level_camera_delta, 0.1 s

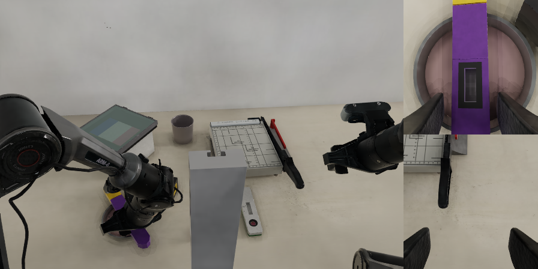R 304 444 470, -6 82 57, 100 0 10, 70. L -160 607 443, -37 88 31, 81 13 58, 46. Camera 603, 0 62 79, 100 0 0

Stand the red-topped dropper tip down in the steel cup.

R500500500500500500501 L500479501501500500500
